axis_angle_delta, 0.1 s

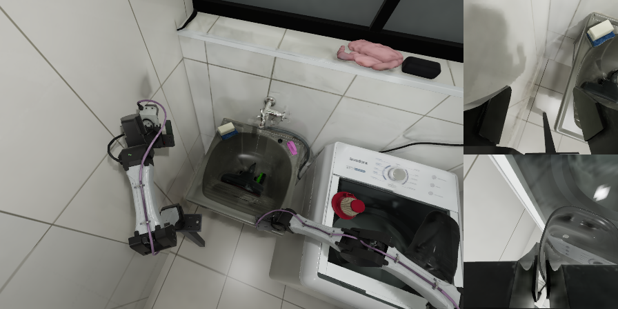R -238 -746 178, 19 -63 -76, 60 68 -42, 6. L 278 270 319, 85 -2 -53, -1 -100 1, 87. Camera -192 -15 985, 50 0 -87, 0 -100 0

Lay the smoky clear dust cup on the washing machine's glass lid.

right position: -0.1 0.2 -0.4; rotation: 0.72 0.68 -0.13 1.4; gripper: 0.1
left position: 0.0 0.0 0.0
